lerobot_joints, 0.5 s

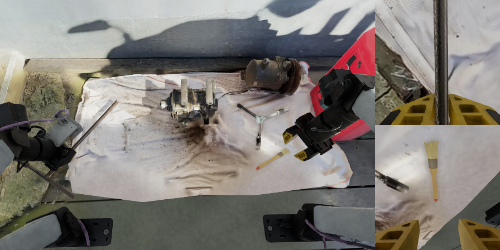R joints -7 85 59 -75 -15 53, 202 -293 100, -15 27 -95, -88 -47 0, 36. L joints 20 73 38 -45 14 54, 218 349 50, 25 -16 -96, -57 -82 -1, 11. Camera 10 2 710, 40 -1 -92, -2 -100 0
{"right_j1.pos": -7.2, "right_j2.pos": 84.9, "right_j3.pos": 59.3, "right_j4.pos": -75.4, "right_j5.pos": -14.6, "right_j6.pos": 53.1, "right_grip.pos": 38, "left_j1.pos": 20.1, "left_j2.pos": 72.7, "left_j3.pos": 38.0, "left_j4.pos": -45.0, "left_j5.pos": 13.7, "left_j6.pos": 53.8, "left_grip.pos": 12}

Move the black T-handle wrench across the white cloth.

{"right_j1.pos": -7.2, "right_j2.pos": 84.9, "right_j3.pos": 59.3, "right_j4.pos": -75.4, "right_j5.pos": -14.6, "right_j6.pos": 53.1, "right_grip.pos": 38, "left_j1.pos": 10.7, "left_j2.pos": 80.0, "left_j3.pos": 45.5, "left_j4.pos": -56.5, "left_j5.pos": 19.2, "left_j6.pos": 91.4, "left_grip.pos": 0}
